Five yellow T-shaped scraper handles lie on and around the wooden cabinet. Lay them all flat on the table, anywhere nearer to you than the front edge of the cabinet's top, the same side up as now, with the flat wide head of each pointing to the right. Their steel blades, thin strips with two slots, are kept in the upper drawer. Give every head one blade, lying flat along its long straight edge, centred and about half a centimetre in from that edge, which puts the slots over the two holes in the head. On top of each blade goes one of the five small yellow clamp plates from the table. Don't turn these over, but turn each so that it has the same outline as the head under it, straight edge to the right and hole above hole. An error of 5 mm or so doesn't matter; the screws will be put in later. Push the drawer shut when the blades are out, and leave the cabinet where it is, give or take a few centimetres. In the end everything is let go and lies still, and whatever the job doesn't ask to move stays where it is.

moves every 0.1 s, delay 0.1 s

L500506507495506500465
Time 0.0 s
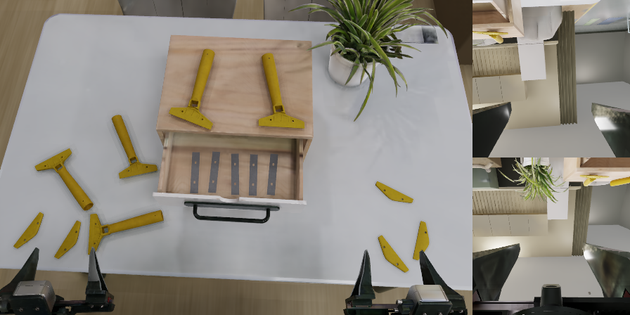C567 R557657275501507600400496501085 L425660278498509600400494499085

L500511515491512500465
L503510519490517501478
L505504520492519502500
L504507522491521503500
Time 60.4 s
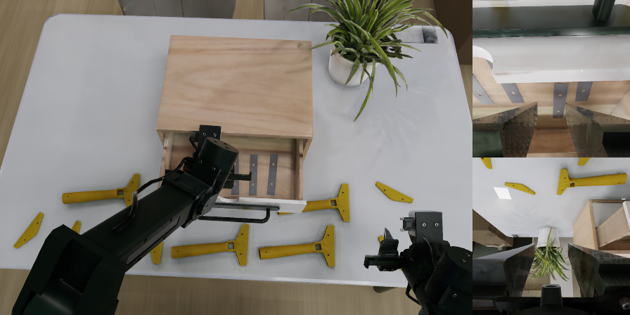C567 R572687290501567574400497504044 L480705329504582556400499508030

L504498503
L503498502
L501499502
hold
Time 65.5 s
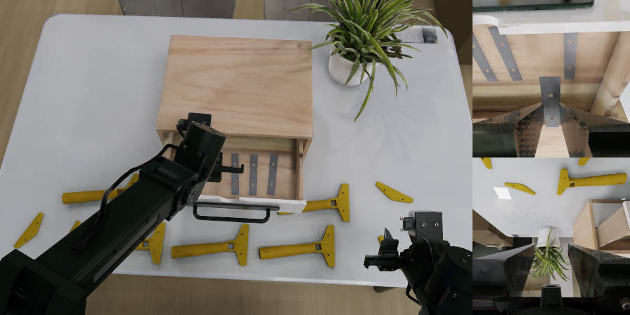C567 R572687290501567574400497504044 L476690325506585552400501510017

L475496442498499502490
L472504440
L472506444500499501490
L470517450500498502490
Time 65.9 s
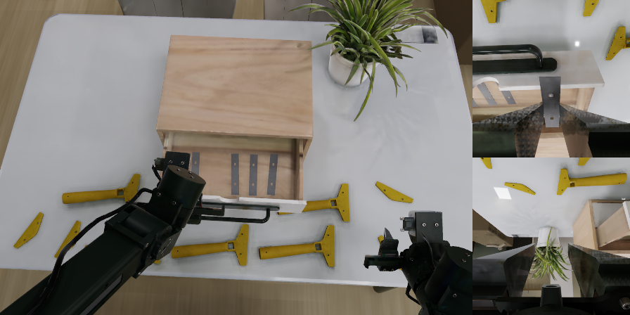C567 R572687290501567574400497504044 L466688303504587550400499509017

L469526455499498502490
L469541469499498502490
L470549483500498502490
L476555500500499502490
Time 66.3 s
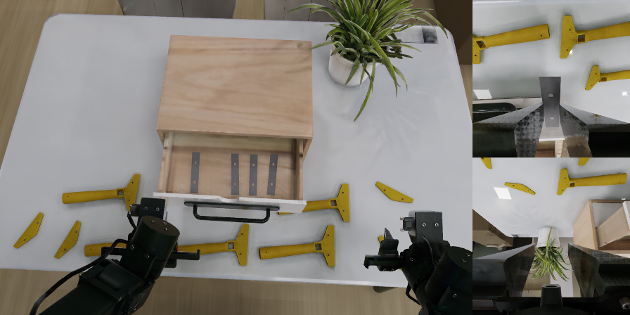C567 R572687290501567574400497504044 L454701286499588547400496506017

L481556511501500502490
L487551519
L490547520502500500490
L496539516
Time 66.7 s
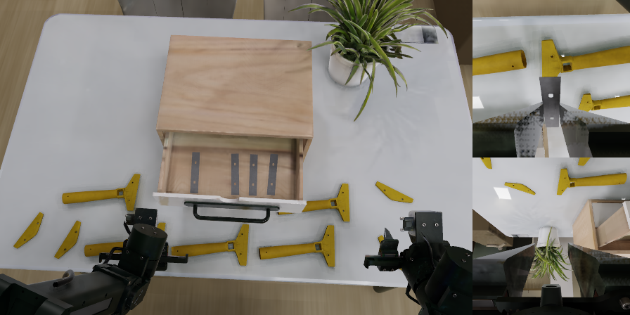C567 R572687290501567574400497504044 L445722289494589546400492504017

L499535511
L500529506
L500526503
L501519501
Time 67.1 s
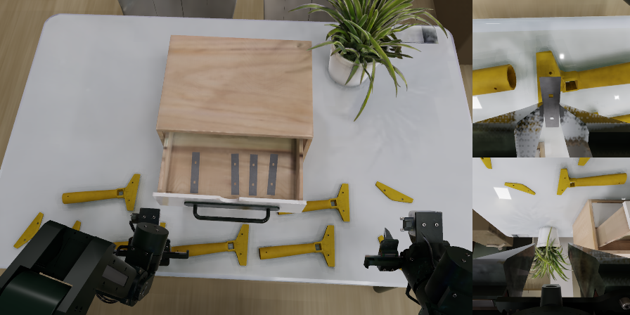C567 R572687290501567574400497504044 L444736292494588547400491504017

L501514499
L500507499
L500503499
L500501498
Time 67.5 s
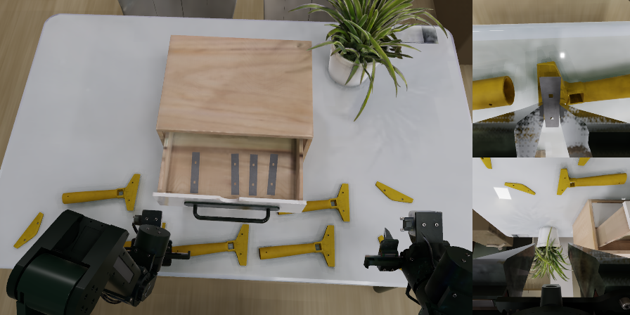C567 R572687290501567574400497504044 L445740293495588548400492504017

L500502497
L500502497
L500502497
L499501497
L499501498
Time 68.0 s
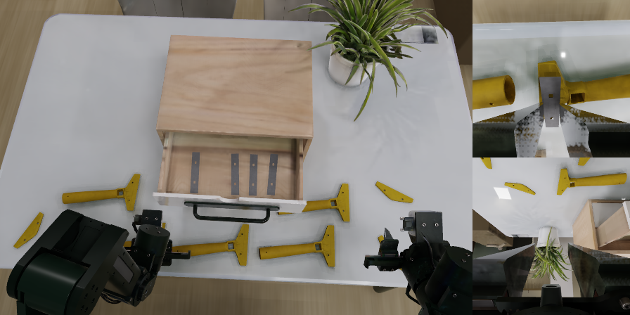C567 R572687290501567574400497504044 L445740293495588548400492504017

hold
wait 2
L500502500
L500504500
L500504500
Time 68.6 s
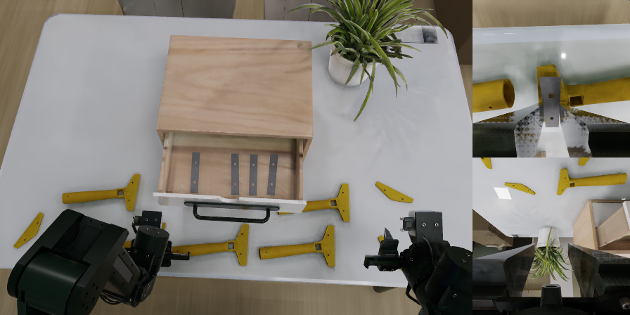C567 R572687290501567574400497504044 L445741292495588547400492505017

L501502501
L501500501500500500514
L500500501500500500508
L500500501
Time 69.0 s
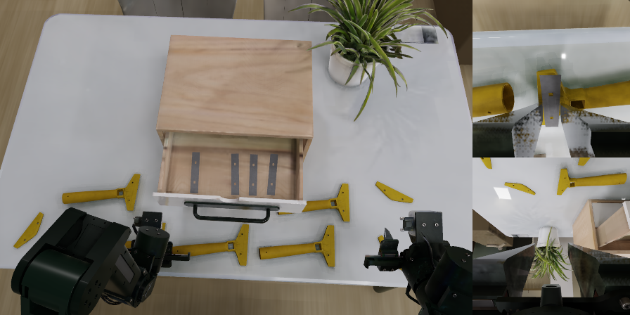C567 R572687290501567574400497504044 L445741292495588547400492505022

hold
L500485500
L501470499
L501457500
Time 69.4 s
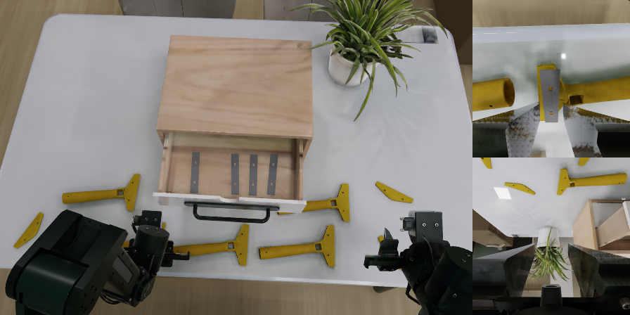C567 R572687290501567574400497504044 L445738293495588547400492505025

L501455497
L501453496
L501453495
L502448496497500501505
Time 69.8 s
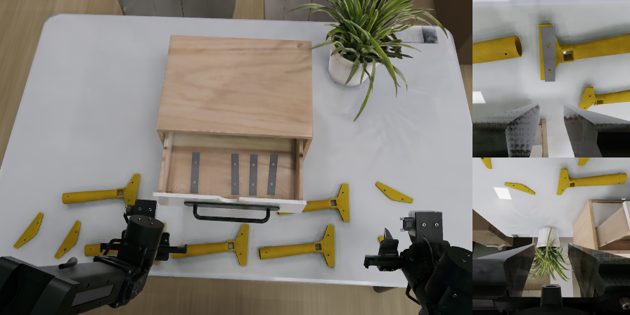C567 R572687290501567574400497504044 L445719294496587548400493505025

L503442497497500501505
L509438502497499500500
L515437505496498499500
L524458523495498498500
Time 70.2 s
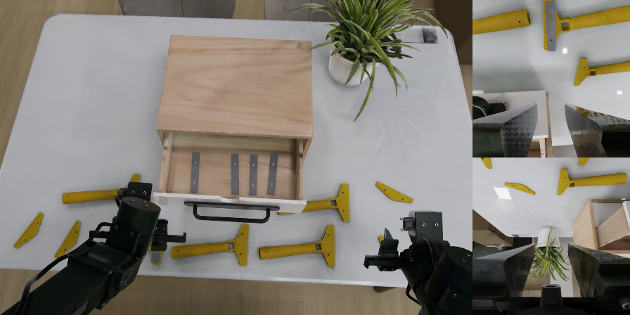C567 R572687290501567574400497504044 L449696295497588547400494505029

L531479539494498497500
L533508547494498497500
L533522549496498497500
L528530545497498497500
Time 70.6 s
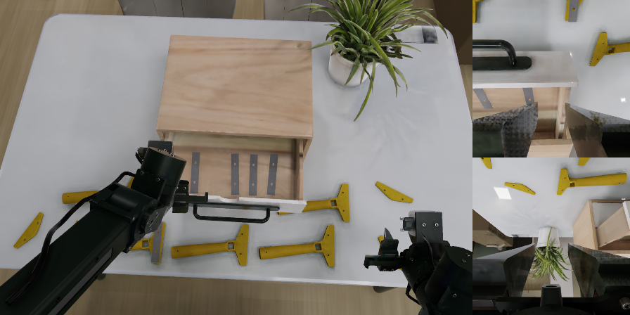C567 R572687290501567574400497504044 L460691311499591542400497504029

L525528541498499497500
L520523534
L516520528499499498500
L509511515
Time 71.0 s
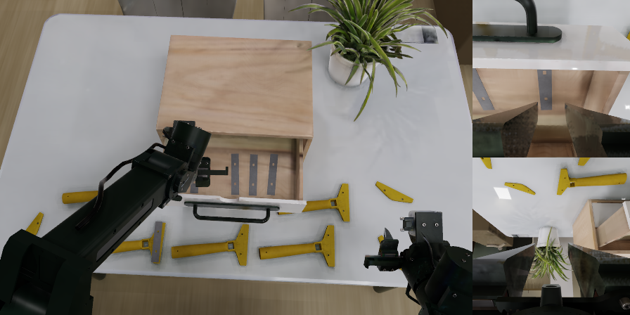C567 R572687290501567574400497504044 L468702326501592539400500503029

L504504505
hold
L501499502
hold
hold
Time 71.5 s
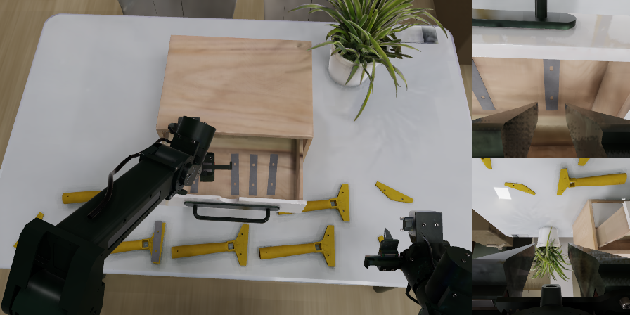C567 R572687290501567574400497504044 L470704328502592539400501502029

hold
hold
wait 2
L500509500
L500519500
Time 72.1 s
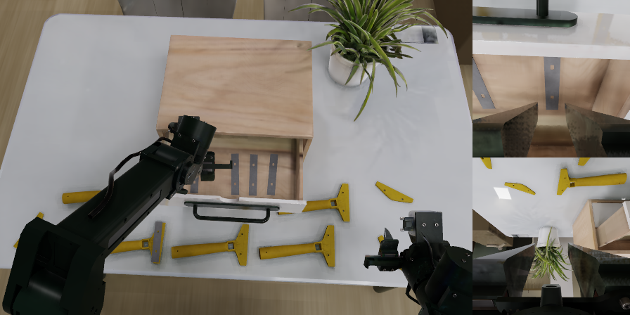C567 R572687290501567574400497504044 L470704328502592539400501502029

L500521500
L500516500
L500510501
L500508501
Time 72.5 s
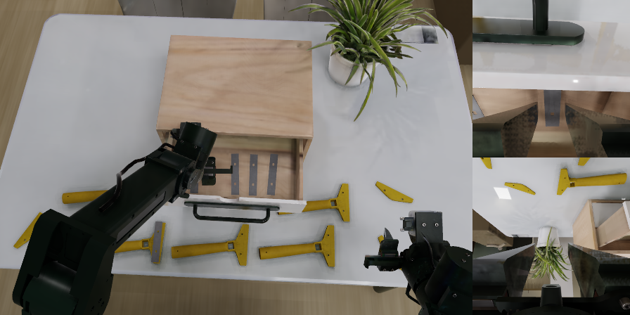C567 R572687290501567574400497504044 L470711328502592538400501502029

L500507500
L500505500
L499505500500500500481
L499505499500500500481
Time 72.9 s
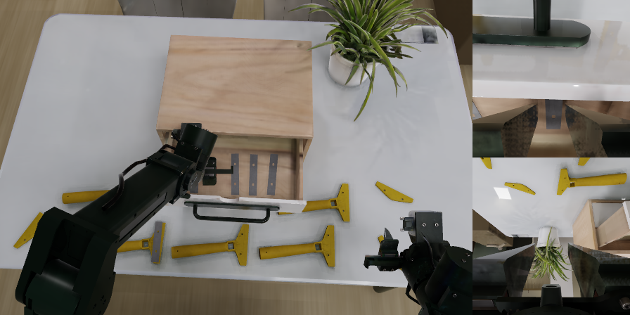C567 R572687290501567574400497504044 L471712329502592539400502502025

L498504498499500501489
L497505497499500501493
L497505497499500501493
L497505497499500501493
L497498497
L497492497
L497488497
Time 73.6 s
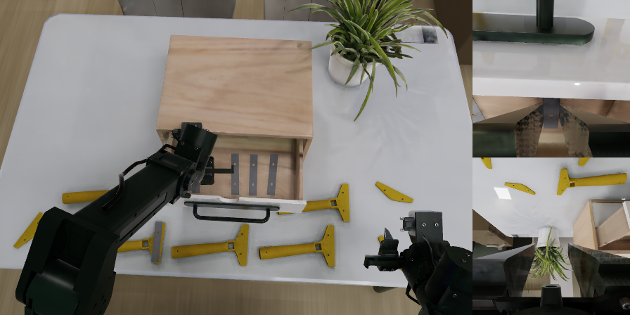C567 R572687290501567574400497504044 L471712329503592539400502502017

L498484499
L500486502
L500491502
L500495501
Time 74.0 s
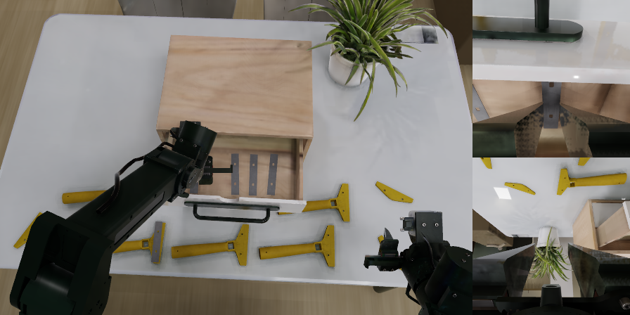C567 R572687290501567574400497504044 L470709328502593538400501502017

L500495502
L500495502
L500495502
L500496502
L500497502
hold
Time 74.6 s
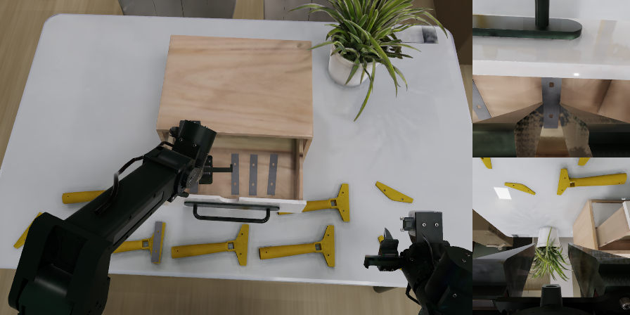C567 R572687290501567574400497504044 L470708328502592538400501502017

hold
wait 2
L500487500
L500475500
L499460500
